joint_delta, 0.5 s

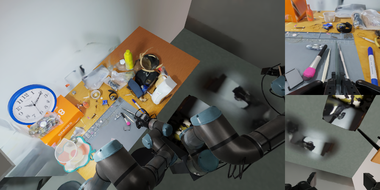R joints 2 -95 93 -106 -70 -41, 241 -821 413, 35 -28 -89, 68 73 4, 88. L joints 17 -59 115 -131 -41 71, 463 -71 26, 68 37 -63, 49 -87 0, 10. Camera 95 60 1266, 38 -19 -91, -44 -90 0

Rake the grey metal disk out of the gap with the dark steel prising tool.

L500512502486500500514
